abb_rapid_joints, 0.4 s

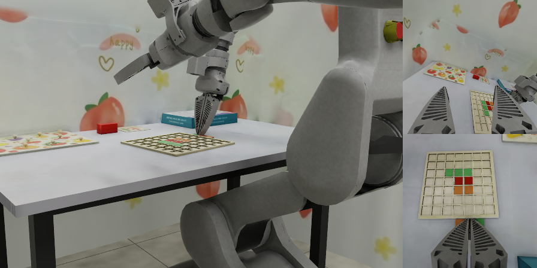R joints 19 -17 -143 -72 65 -10 44, 547 -54 18, -4 29 -96, 99 14 0, 2. L joints 156 4 -13 -168 -37 25 9, 369 240 207, 94 -4 -34, 8 -94 34, 119. Camera -440 707 230, 78 -60 -18, -61 -79 1
T_ROB_R: MoveAbsJ [19.5,-16.8,-142.7,-71.9,65.3,-9.6,44.4], vmax, fine, tool0;
T_ROB_R: g_MoveTo 1.9;
T_ROB_L: MoveAbsJ [156.0,3.6,-13.2,-168.2,-37.0,25.4,9.3], vmax, fine, tool0;
T_ROB_L: g_MoveTo 118.6;

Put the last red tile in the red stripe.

T_ROB_R: MoveAbsJ [19.7,-18.3,-143.7,-71.8,64.6,-8.2,45.1], vmax, fine, tool0;
T_ROB_R: g_MoveTo 2.0;
